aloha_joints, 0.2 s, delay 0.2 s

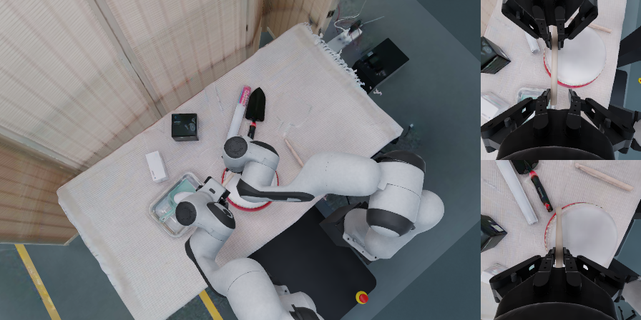R joints 15 11 16 -122 -3 132 65, 486 36 185, -1 1 -100, -98 -22 1, 15. L joints -12 -11 6 -148 -28 140 47, 445 157 197, 7 -33 -94, -97 -23 1, 40. Camera 284 174 1484, 17 -13 -98, -61 -79 0
[-0.206, -0.188, 0.105, -2.582, -0.487, 2.442, 0.824, 0.47, 0.255, 0.185, 0.277, -2.131, -0.052, 2.306, 1.132, 0.18]

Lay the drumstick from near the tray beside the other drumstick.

[-0.090, -0.359, 0.133, -2.584, -0.261, 2.259, 0.756, 0.47, 0.224, 0.074, 0.276, -2.198, -0.025, 2.267, 0.948, 0.00]
